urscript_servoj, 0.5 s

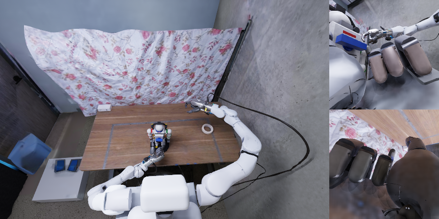R joints 50 -70 -119 -78 19 38 10, 652 -228 364, 11 52 -85, -96 -17 -23, 30, tips -46 -135 236, -45 -175 240, -20 -140 138, -1 -142 133, 16 -149 128. L joints 48 49 57 -99 -134 24 -37, 437 22 240, 45 -6 89, -10 -99 -2, 68, tips -94 124 213, -95 207 218, -43 152 124, -25 150 119, -8 162 111. Camera -118 13 1284, 65 -4 -76, -6 -100 1
servoj([0.8644, -1.2183, -2.0732, -1.3617, 0.3384, 0.6623, 0.1762]) # right
rq_move(173) # right
set_thumb([-0.046, -0.135, 0.236]) # right
set_index([-0.045, -0.175, 0.240]) # right
set_middle([-0.020, -0.140, 0.138]) # right
set_ring([-0.001, -0.142, 0.133]) # right
set_little([0.016, -0.149, 0.128]) # right
servoj([0.8347, 0.8483, 0.9890, -1.7350, -2.3458, 0.4185, -0.6445]) # left
rq_move(69) # left
set_thumb([-0.094, 0.124, 0.213]) # left
set_index([-0.095, 0.207, 0.218]) # left
set_middle([-0.043, 0.152, 0.124]) # left
set_ring([-0.025, 0.150, 0.119]) # left
set_little([-0.008, 0.162, 0.111]) # left

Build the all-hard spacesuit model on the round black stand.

rq_move(166) # right
set_thumb([-0.045, -0.136, 0.236]) # right
set_index([-0.045, -0.174, 0.240]) # right
servoj([0.8726, 0.8629, 0.9898, -1.7421, -2.2448, 0.3548, -0.6759]) # left
rq_move(63) # left
